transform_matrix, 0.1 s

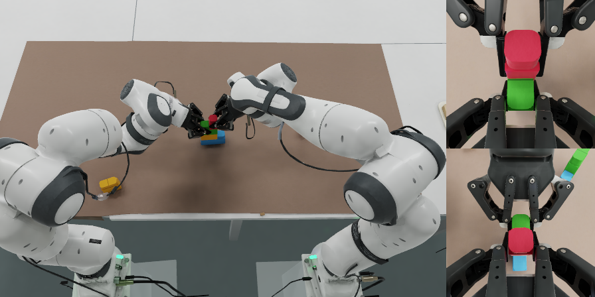R 434 13 145, -3 64 -77, 100 7 2, 31. L 433 35 103, 5 -65 -76, -100 -8 0, 31. Camera -180 0 1181, 44 -2 -90, -1 -100 2
right matrix: -0.069 0.997 -0.026 0.434 0.767 0.070 0.638 0.013 0.638 0.024 -0.770 0.145; gripper: 0.031
left matrix: 0.062 -0.997 0.050 0.433 -0.753 -0.079 -0.653 0.035 0.655 0.003 -0.756 0.103; gripper: 0.031

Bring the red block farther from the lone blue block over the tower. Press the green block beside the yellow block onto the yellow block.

right matrix: -0.061 0.997 -0.049 0.436 0.765 0.078 0.640 0.018 0.641 0.002 -0.767 0.133; gripper: 0.000
left matrix: 0.062 -0.997 0.048 0.430 -0.760 -0.078 -0.645 0.038 0.647 0.004 -0.763 0.095; gripper: 0.000
